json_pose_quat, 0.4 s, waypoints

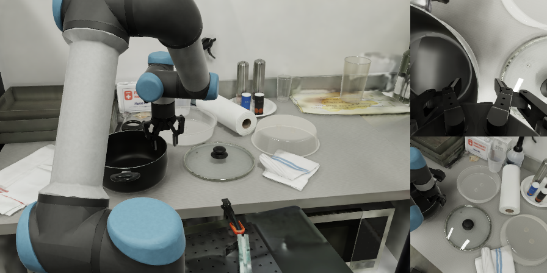R 657 9 95, -1 0 -100, 33 -94 -1, 57. Camera -483 -68 734, 88 -4 -47, -5 -100 0
{"arm": {"position": [0.657, 0.009, 0.095], "rotation": [0.002, -0.986, -0.167, 0.003], "gripper": 0.057}}

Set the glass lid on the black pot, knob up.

{"arm": {"position": [0.659, 0.008, 0.140], "gripper": 0.085}}
